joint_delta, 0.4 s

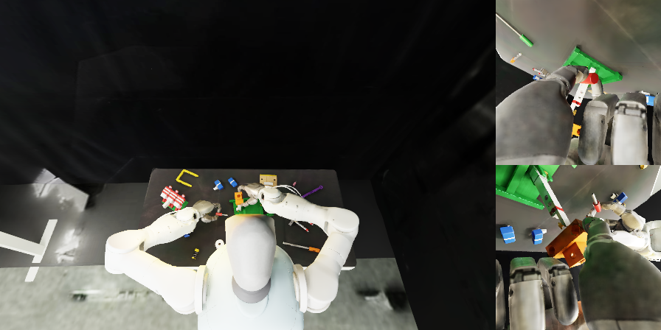R joints 83 -37 -8 98 -77 4 -26, 463 26 165, -6 50 -87, -99 -12 0, 62, tips -44 -60 206, -42 -134 205, -18 -76 102, 2 -78 94, 20 -85 82. L joints 89 -64 -33 104 -88 -14 -3, 408 160 86, -3 -46 -89, 99 -12 4, 12, tips -41 90 191, -42 109 193, -20 77 100, 0 79 94, 18 86 83. Camera -91 25 1366, 54 -2 -84, -2 -100 1

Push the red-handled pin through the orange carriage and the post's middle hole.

R500500500500500500500456i500500500 L485555540503601477352488
